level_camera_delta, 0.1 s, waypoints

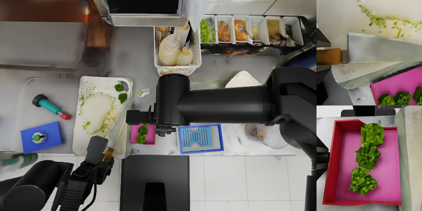R 20 659 -10, -5 96 -26, 1 26 97, 18. L -196 635 -125, 5 98 17, 95 0 -32, 29. Camera 707, 1 99 14, 100 -1 0

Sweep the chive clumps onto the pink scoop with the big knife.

R500500512500500498482 L489496517500504501491
